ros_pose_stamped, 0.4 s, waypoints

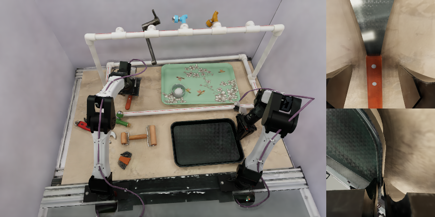R 212 -350 23, -25 55 -80, 1 -82 -57, 7. L 529 206 22, 43 -7 -90, -19 -98 -1, 71. Camera -155 42 971, 51 -2 -86, -7 -100 -2
right_pose: {position: {x: 0.2119, y: -0.3502, z: 0.0229}, orientation: {x: -0.947, y: -0.045, z: 0.118, w: 0.297}}
right_gripper: {position: 0.0075}
left_pose: {position: {x: 0.5291, y: 0.2057, z: 0.0218}, orientation: {x: 0.969, y: -0.096, z: 0.226, w: 0.016}}
left_gripper: {position: 0.0708}

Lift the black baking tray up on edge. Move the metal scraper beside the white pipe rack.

right_pose: {position: {x: 0.2128, y: -0.3492, z: 0.0253}, orientation: {x: -0.946, y: -0.045, z: 0.114, w: 0.299}}
right_gripper: {position: 0.0000}
left_pose: {position: {x: 0.5298, y: 0.2032, z: 0.0237}, orientation: {x: 0.969, y: -0.096, z: 0.226, w: 0.019}}
left_gripper: {position: 0.0901}
